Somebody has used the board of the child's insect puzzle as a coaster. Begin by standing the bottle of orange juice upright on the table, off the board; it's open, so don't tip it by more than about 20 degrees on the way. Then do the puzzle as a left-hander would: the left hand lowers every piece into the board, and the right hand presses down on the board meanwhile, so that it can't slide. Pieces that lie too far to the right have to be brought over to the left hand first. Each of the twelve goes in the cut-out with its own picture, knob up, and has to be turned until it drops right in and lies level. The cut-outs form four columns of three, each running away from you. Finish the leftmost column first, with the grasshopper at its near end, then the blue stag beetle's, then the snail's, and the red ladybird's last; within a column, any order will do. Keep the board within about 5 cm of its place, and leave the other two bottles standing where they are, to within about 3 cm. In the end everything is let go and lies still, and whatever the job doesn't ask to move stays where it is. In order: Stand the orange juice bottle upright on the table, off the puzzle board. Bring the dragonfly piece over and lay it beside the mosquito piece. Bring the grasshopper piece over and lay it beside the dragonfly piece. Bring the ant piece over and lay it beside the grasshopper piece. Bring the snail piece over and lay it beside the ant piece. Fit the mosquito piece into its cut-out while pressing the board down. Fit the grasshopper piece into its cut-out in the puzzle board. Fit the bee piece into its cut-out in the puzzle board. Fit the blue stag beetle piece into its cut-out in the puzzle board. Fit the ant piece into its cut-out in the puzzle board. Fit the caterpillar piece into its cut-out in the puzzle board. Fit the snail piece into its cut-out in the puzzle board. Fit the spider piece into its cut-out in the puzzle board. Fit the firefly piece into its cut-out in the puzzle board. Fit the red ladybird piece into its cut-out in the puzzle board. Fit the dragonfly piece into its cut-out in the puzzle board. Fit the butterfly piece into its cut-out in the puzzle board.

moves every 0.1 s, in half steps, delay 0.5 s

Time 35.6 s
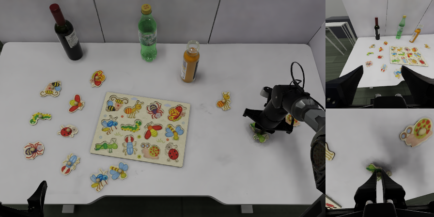C564 R580711330501600498590498456011 L422658281503555584600502495099

hold
hold
hold
R497484500
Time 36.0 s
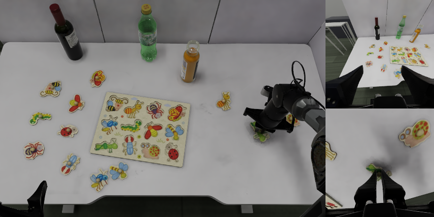C564 R580710330501600498590498456011 L422658281503555584600502495099

R496466499500498500490
R470460488500488500490
R444462477499476501490
R434472473497472500490
R428488465497468500490
R424500461497466500490
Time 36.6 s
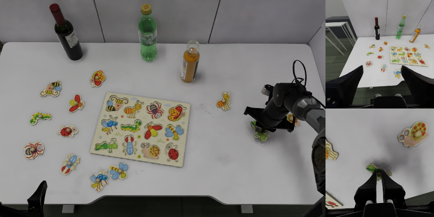C564 R580708330501600499590499456011 L422658281503555584600502495099

R433506463497468500490
R428506465497466500490
R426506465497464500490
R433506469499468501490
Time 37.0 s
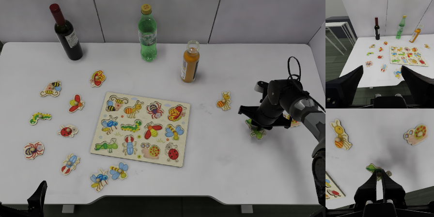C564 R572701329501600500594499466011 L422658281503555584600502495099

R431506468499466501490
R427506466499464501490
R436506472500468500490
R433506469501468501490
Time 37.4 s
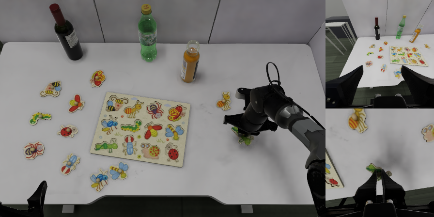C564 R561701323502600499599498484011 L422658281503555584600502495099

R428506468501464501490
R437506473501468501490
R433506472499466501490
R427506469499466501490
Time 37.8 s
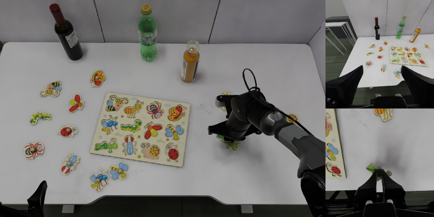C564 R550701319502600498600498503011 L422658281503555584600502495099

R434506476499470501490
R430508472499468501490
R424510469500466500490
R431510471499468499490
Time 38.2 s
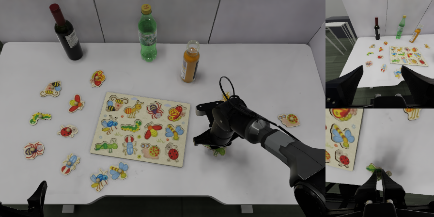C564 R539701314502600499598498521011 L422658281503555584600502495099

R428510468499466499490
R427508466499466499490
R430508466497468497490
R426508465496468499490
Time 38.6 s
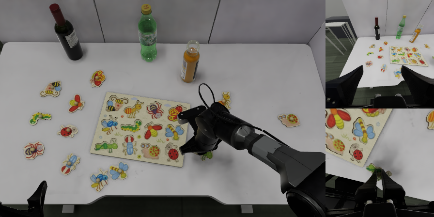C564 R528700310501600500593499538011 L422658281503555584600502495099

R424510464496468499490
R423510462497468497490
R421510461499468499490
R420508462499468499490
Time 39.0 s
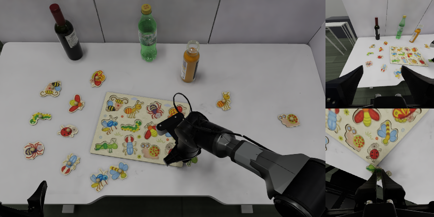C564 R516700306501600501584499554011 L422658281503555584600502495099

R420508462497468497490
R444510472497478497490
R446514470497480497490
R440520468497478497490
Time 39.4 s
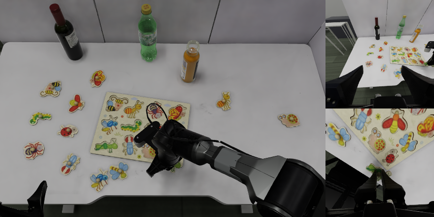C564 R503700301501600501573499568011 L422658281503555584600502495099

R430522466497476497490
R447520472497480497490
R461530477497486497490
R471540481499490499490
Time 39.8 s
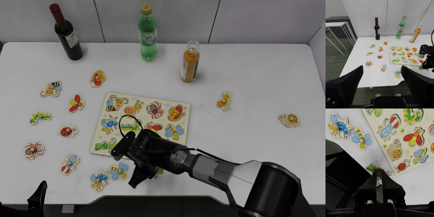C564 R491700296501600501562499579011 L422658281503555584600502495099

R476544485499490499490
R476542488499492499490
R474534489499492501490
R479524493500494503490
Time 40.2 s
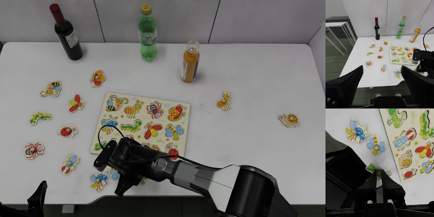C564 R481702292501600501553499585011 L422658281503555584600502495099

R487524496
R491524497
R491528497
R496532496
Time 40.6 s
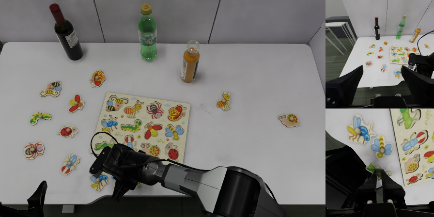C564 R478708290503600500550499587011 L422658281503555584600502495099

R498534496
R500530494
R500524494
R500520494
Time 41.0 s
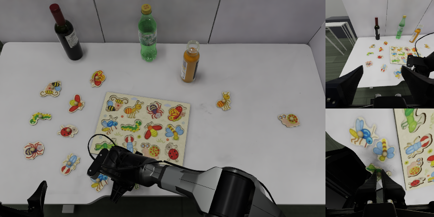C564 R476710290502600500548499587011 L422658281503555584600502495099

R500516494
R501516496
R501514496
R501508496
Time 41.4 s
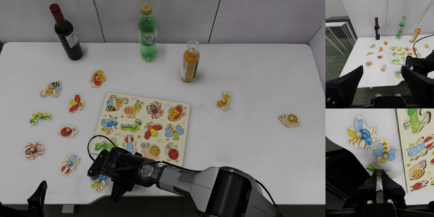C564 R476712290501600501548499588011 L422658281503555584600502495099

hold
hold
hold
hold
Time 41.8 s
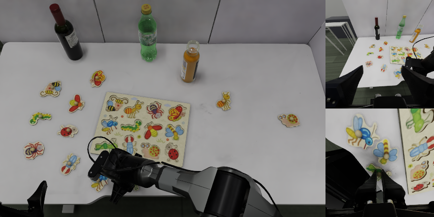C564 R476714289502600500548499588011 L422658281503555584600502495099

R500500500500500500517
R500500500500500500517
R500490500500500500513
R499480501
R501452501
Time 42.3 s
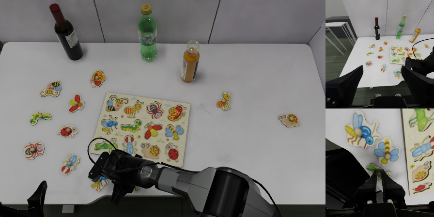C564 R476714289502600500548499588011 L422658281503555584600502495099

R499424501
R520424522501504501500
R542438540501506501500
R556460551500508500500
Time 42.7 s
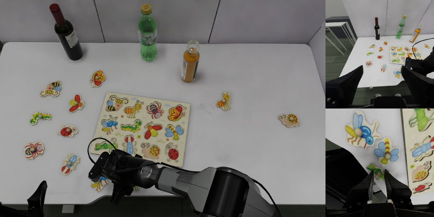C564 R476714289502600500548499588027 L422658281503555584600502495099

R569478561499510499500
R571488562499510499500
R572492563500510500500
R551492545501506501500
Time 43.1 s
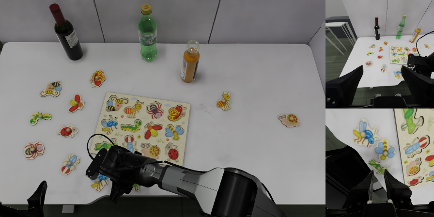C564 R477706290501600500548499588027 L422658281503555584600502495099

R546492547503508503500
R549492553503508503500
R560492562503510503500
R546492550503508503500
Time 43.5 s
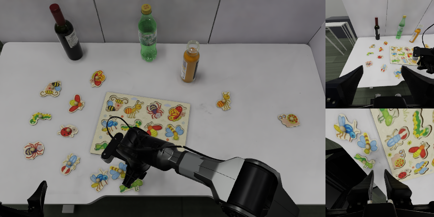C564 R487703299502600499552500585027 L422658281503555584600502495099

R549492550503508503500
R554492554503510503500
R564492561503512503500
R549492550503510503500
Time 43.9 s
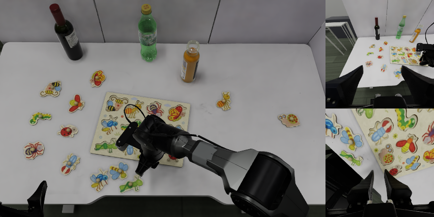C564 R496703306501600499556500583027 L422658281503555584600502495099

R549492550503508503500
R554492554503508503500
R562492559503510503500
R549490547503510503500
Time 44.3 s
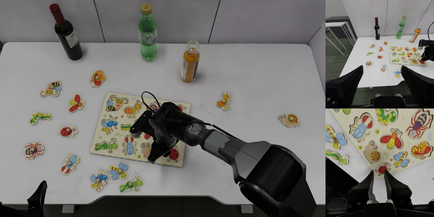C564 R504703314500600499560500580027 L422658281503555584600502495099

R548490548504510501500
R552490552504510501500
R560490562506510503500
R548492551504508501500
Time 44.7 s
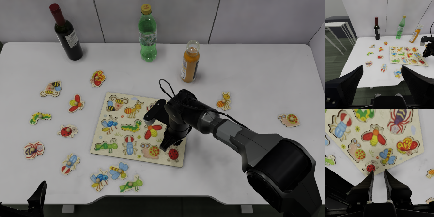C564 R513703322500600499564501577027 L422658281503555584600502495099

R549494553504508501500
R554496557504508501500
R564496563503508500500
R549496550503508500500
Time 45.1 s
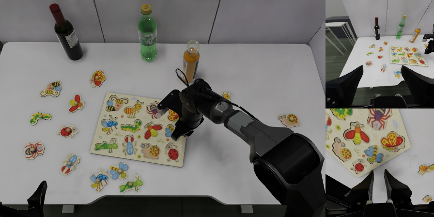C564 R521703329499600500568501573027 L422658281503555584600502495099

R552496547501506499500
R556496551500506500500
R565496559500506500500
R555498544500506500500
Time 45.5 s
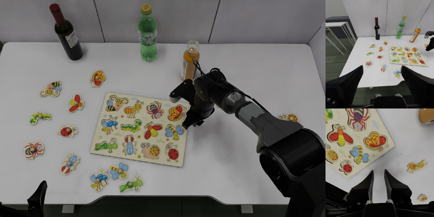C564 R529702337498600502572500570027 L422658281503555584600502495099

R549502538500506500500
R546504536
R545506537499504499500
R543504533
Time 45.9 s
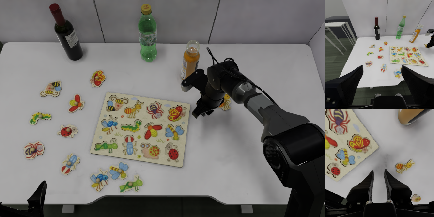C564 R537702346497600504574499567027 L422658281503555584600502495099

R537502527500506500500
R527500521
R522504515
R516508512
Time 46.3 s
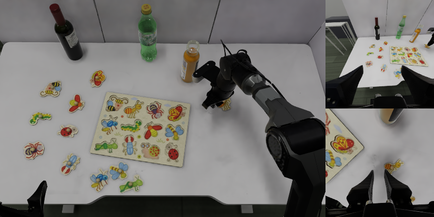C564 R545703353497600505576499565027 L422658281503555584600502495099

R513510510
R513510510
R513510512
R513510515
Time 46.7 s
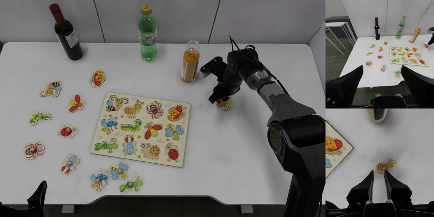C564 R550704357497600505577499563027 L422658281503555584600502495099

R510504512
R509500511
R504496510
R504496510
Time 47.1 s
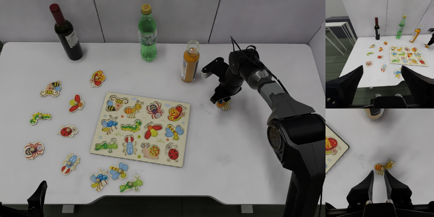C564 R552707358497600504577500564027 L422658281503555584600502495099

R503496508
R503496508
R504496507
R502498504
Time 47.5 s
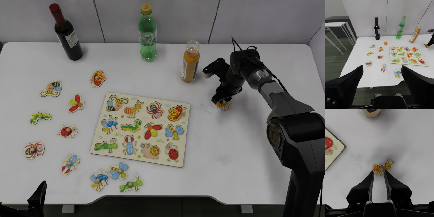C564 R553708358497600503577500564027 L422658281503555584600502495099

hold
hold
hold
R503514500
R506528500
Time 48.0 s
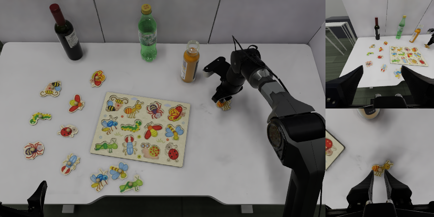C564 R553708359497600504578500563027 L422658281503555584600502495099

R504538498
R506542494
R501534493
R501524493
R501514493
R501508493
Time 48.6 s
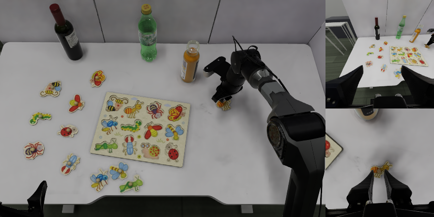C564 R554709360497600506578499563027 L422658281503555584600502495099

R501506493
R501506493
R501506493499500499493
R501506493499500499493
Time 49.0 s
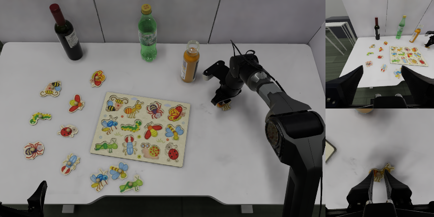C564 R554714360497600506578499563027 L422658281503555584600502495099

R501504496499500499476
R501500499500500500479
R501494499499500499490
R501488499499500499490
R501472499499500499490
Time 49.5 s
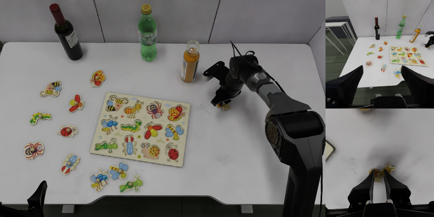C564 R554715360497600505578499563023 L422658281503555584600502495099

R500456500
R500460500
R500466503
R500478503
R500482503
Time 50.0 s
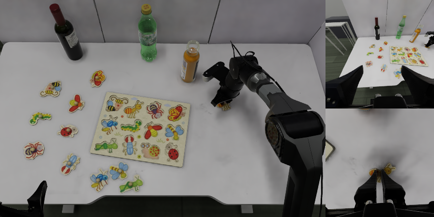C564 R554715359497600505578499563011 L422658281503555584600502495099

R502482504
R502482504
R500486503
R500492503
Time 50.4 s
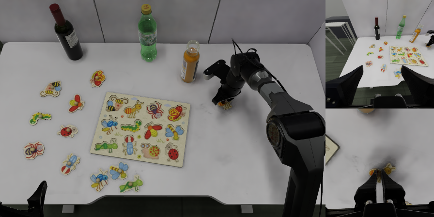C564 R554712359497600504578500563011 L422658281503555584600502495099

hold
hold
hold
hold
